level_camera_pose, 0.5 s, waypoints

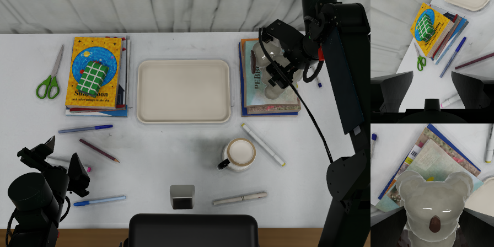R 229 703 317, -10 99 10, -77 -1 -63, 61. L -283 709 132, -10 57 81, 51 73 -45, 65. Camera 843, -1 97 26, 100 1 0
R557676329490599510423499437061 L429677283490557581551573455065

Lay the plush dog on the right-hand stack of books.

R559679329493599515419503441023 L429677283490557581551573455066
